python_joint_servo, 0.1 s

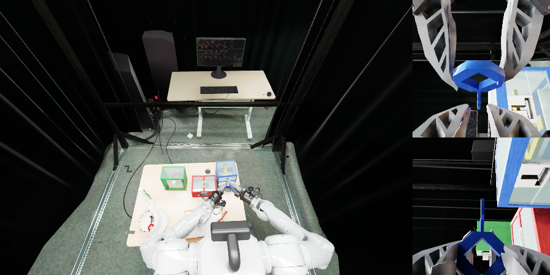R joints -86 -37 44 -93 126 13 31, 412 -95 186, 65 76 0, 0 1 -100, 40. L joints 77 -58 -29 -93 61 11 17, 433 -66 186, 75 -67 0, 1 1 -100, 15. Camera -57 72 1274, 64 -1 -77, -3 -100 -1
right.servo_j([-1.506, -0.649, 0.774, -1.626, 2.201, 0.233, 0.549])
right.gripper.move(0.040)
left.servo_j([1.342, -1.018, -0.513, -1.631, 1.061, 0.185, 0.294])
left.gripper.move(0.015)

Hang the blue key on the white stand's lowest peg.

right.gripper.move(0.000)
left.servo_j([1.323, -1.044, -0.510, -1.606, 1.062, 0.181, 0.281])
left.gripper.move(0.014)
